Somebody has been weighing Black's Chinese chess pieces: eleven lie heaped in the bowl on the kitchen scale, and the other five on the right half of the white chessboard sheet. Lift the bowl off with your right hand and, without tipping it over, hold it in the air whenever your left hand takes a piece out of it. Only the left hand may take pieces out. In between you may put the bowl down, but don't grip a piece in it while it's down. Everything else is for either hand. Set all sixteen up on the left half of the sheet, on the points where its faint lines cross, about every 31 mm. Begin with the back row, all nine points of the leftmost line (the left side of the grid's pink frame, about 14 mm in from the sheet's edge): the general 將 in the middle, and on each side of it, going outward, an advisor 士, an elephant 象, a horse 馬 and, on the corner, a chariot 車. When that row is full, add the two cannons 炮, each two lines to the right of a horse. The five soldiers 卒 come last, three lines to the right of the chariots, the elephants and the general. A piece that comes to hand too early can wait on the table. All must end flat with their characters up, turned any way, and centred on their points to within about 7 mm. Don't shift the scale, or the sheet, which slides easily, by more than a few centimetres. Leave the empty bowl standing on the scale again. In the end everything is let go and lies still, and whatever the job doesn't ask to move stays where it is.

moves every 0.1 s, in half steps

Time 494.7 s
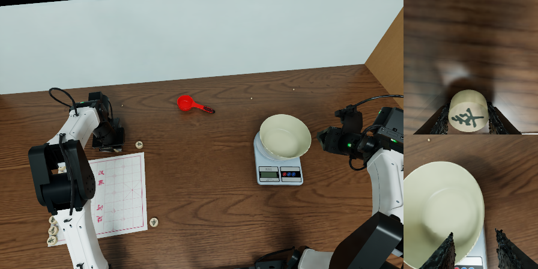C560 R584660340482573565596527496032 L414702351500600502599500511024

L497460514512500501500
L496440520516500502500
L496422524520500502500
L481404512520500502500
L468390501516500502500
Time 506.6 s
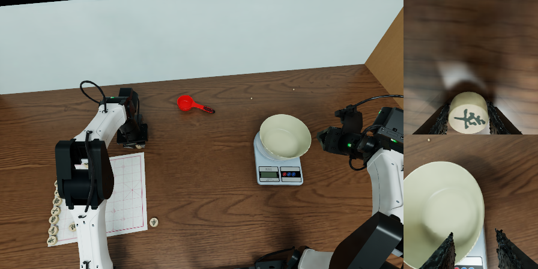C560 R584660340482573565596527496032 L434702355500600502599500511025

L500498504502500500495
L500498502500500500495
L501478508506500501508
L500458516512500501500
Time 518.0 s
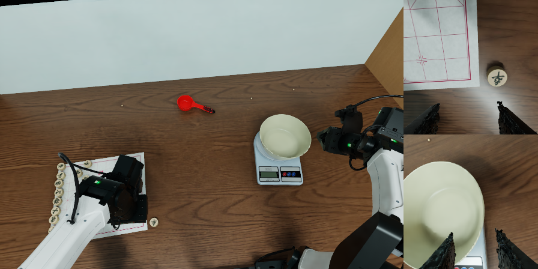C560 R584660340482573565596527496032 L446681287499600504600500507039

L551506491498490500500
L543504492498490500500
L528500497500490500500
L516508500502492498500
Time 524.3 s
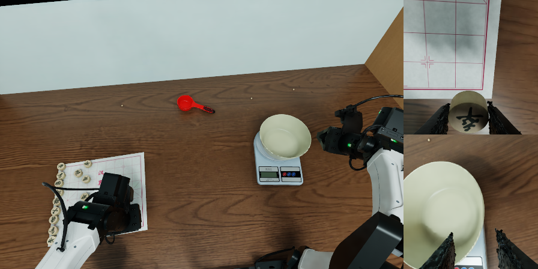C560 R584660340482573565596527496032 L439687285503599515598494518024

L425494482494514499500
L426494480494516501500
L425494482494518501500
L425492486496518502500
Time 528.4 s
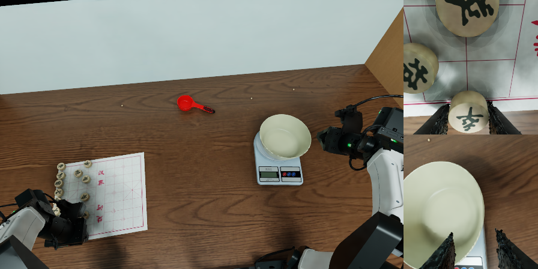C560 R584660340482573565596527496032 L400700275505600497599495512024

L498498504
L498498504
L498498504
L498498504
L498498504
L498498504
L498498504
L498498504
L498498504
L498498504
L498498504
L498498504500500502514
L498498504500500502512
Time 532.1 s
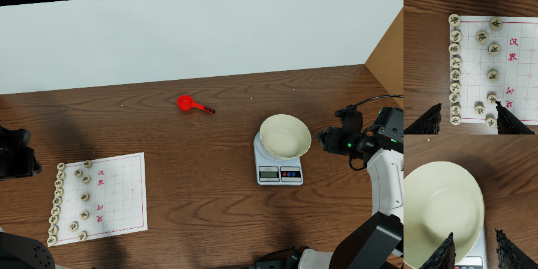C560 R584660340482573565596527496032 L381649311494597523599503516036

L512502503501500494500
L512502503501500494500
L510502505
L506502505
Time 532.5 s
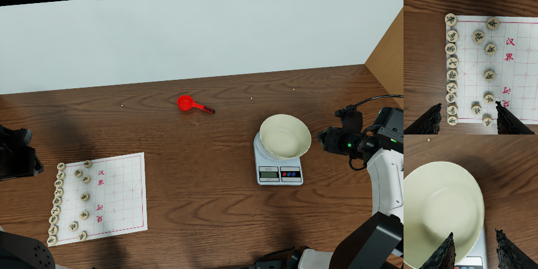C560 R584660340482573565596527496032 L382649312496597523599501516036

L504500502
hold
hold
hold
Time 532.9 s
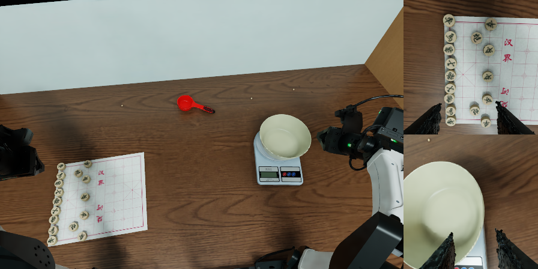C560 R584660340482573565596527496032 L382649312496597523599500516036

hold
hold
hold
hold
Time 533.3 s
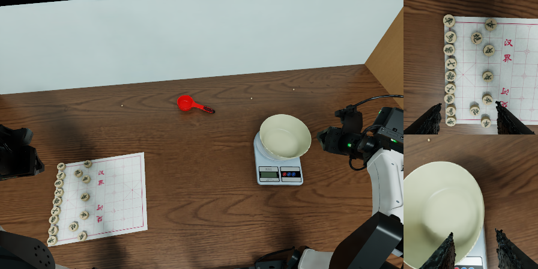C560 R584660340482573565596527496032 L382649312496597523599500516036

hold
hold
hold
hold
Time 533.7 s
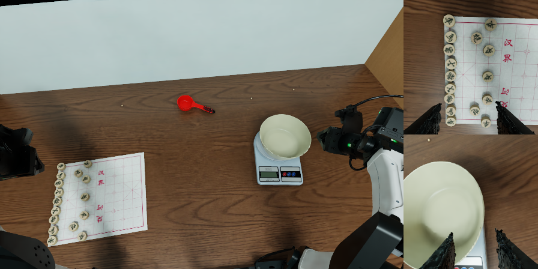C560 R584660340482573565596527496032 L382649312496597523599500516036

hold
hold
hold
hold
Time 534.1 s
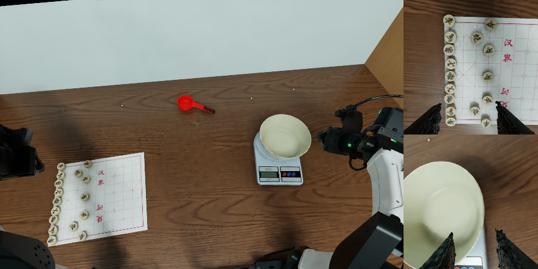C560 R584660340482573565596527496032 L382649312496597523599500516036

done
